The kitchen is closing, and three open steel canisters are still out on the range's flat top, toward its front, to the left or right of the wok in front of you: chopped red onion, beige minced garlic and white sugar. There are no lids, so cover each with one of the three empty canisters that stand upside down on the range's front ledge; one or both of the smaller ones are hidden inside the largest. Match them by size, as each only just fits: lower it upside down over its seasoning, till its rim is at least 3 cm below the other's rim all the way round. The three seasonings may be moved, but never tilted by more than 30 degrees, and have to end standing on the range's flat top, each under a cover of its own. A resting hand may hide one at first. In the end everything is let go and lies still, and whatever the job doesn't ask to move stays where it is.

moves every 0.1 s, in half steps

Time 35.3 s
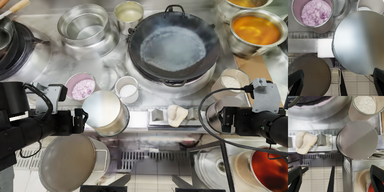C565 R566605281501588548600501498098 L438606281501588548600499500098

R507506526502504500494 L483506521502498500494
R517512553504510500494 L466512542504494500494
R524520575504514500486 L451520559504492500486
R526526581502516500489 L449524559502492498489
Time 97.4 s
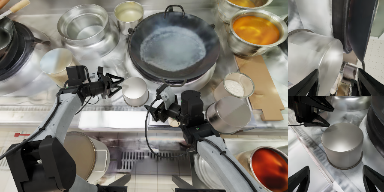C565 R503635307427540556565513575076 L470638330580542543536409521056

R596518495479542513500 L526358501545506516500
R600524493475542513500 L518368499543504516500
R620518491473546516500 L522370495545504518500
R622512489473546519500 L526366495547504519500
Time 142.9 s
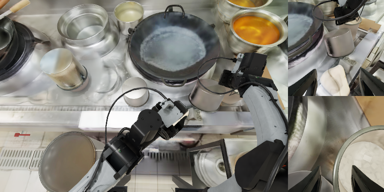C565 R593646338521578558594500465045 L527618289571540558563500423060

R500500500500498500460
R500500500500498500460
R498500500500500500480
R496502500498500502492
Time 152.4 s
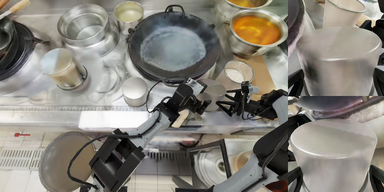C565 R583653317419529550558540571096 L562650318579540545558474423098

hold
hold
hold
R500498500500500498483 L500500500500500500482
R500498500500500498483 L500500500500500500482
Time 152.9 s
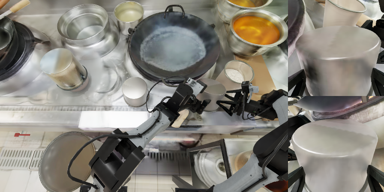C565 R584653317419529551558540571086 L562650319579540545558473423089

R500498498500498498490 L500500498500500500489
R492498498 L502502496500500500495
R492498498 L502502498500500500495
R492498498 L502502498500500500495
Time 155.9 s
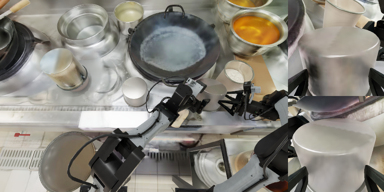C565 R585653317419529551559541569082 L562649318580539545557473422085

R463452478506490492500 L546438431517518489500
R459450476511488487500 L542436430520520491500
R459448476515486485500 L542434428522520491500
R461446476517486483500 L542432428524520491500
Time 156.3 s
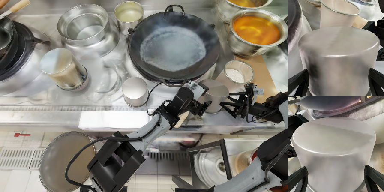C565 R586651313420532552560538570082 L563648315580537547557476421084

R461448478517484481500 L540432428526520493500
R461448476517486481500 L540430428526520493500
R461446476519486481500 L540428428528520492500
R463446474519488481500 L542426426528522492500
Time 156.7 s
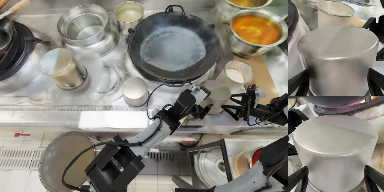C565 R586649310422536551562531573081 L563646312580535549557481420082

R464444472521490481500 L542426424528524490500
R464442470521490481500 L542424422528526490500
R464440470521492481500 L540422422528526490500
R464440470521492481500 L540420420528526490500
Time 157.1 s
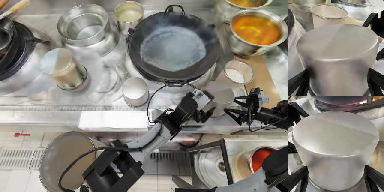C565 R587646305426541553564521574081 L565644308581532550556487418081

R464440468521492483500 L540420420530526492500
R464442468521494485500 L540424418528528492500
R464444468521494487500 L540428418528528492500
R464448468520496491500 L541434416524532491500
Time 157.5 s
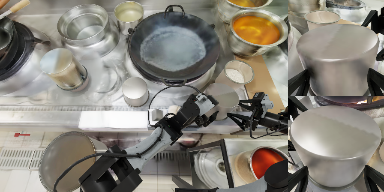C565 R589644300431545556567513573081 L566641303582529549553493415081

R466452466518498493500 L543438412520534491500
R466456464516500497500 L543444410518536491500
R466458464516500497500 L541446408517536489500
R466458466518500497500 L541446408517536489500
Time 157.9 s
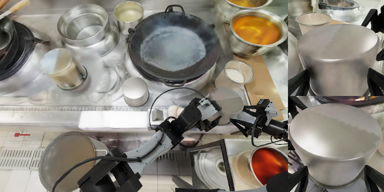C565 R591643293435547560571510569081 L568641298585528545548495412081

R466460466518500497500 L541448410516536491500
R466460466516500499500 L541446408516536491500
R466462466516500499500 L539448408515536489500
R466464468516500499500 L539450408515536489500
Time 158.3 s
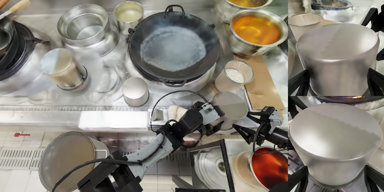C565 R592643287439547564575508565081 L570641293587527540543496410081

R466464468516502499500 L539452410516536491500
R465466478516500499500 L536462418514532491500
R461468488516496499500 L534470424512530493500
R458474498514494501500 L529476436510526493500
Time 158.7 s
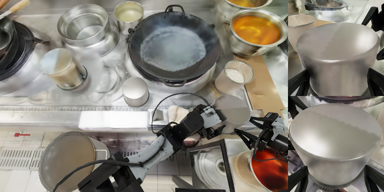C565 R593644283442548566578507562081 L571642290589527537539497408081

R456478502512492503500 L527480442510524493500
R460474504512492503500 L523478449510522493500
R466470506514492501500 L522474457508520494500
R468470506514492499500 L520474461508518496500
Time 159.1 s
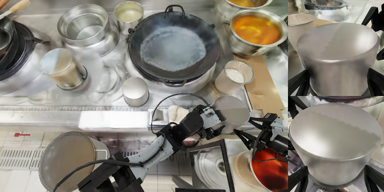C565 R593644283442548566578507562081 L571642290589527537539497408081

R468470506514494499500 L520474461508518496500
R472470506514494499500 L516476467508516496500
R474470507514494497500 L512480471508514498500
R478472507514494497500 L511482475508512498500
R478472507514494497500 L509482475508512498500
R478472507514494497500 L511482475508512498500
R478472507514494497500 L511482475508512498500
R478472507514494497500 L511482475508512498500
R478472507514494497500 L511482475508512498500
R478472507514494497500 L511480475508512498500
R478472507514494497500 L511480475508512498500
R478472507514494497500 L511480475508512498500
R478472507514494497500 L511480475508512498500
R478472507514494497500 L511480475508512498500
R478472507514494497500 L511480475508512498500
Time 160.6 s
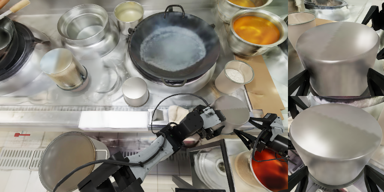C565 R593644283442548566578506563081 L571643290589528537539497408081

R478472507512496499500 L511480475508512498500
R478472507512496499500 L511478475508512496500
R478472507512496499500 L511478475508512496500
R472472506512494499500 L516474467510516493500
R468472506512492501500 L522470461510520491500
R468480504514492501500 L524478457514520491500
R468488504516492499500 L525486453516522491500
R466496500516492499500 L531496444516522491500
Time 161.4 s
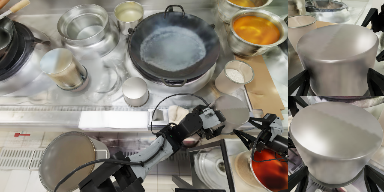C565 R593645283443548567577504563081 L571642290589525538539499408081

R466502498516494499500 L535504436516524491500
R466500498514494501500 L531506438512524493500
R466502496508492502500 L529510440508522498500
R470502498504492500500 L521512451504520500500
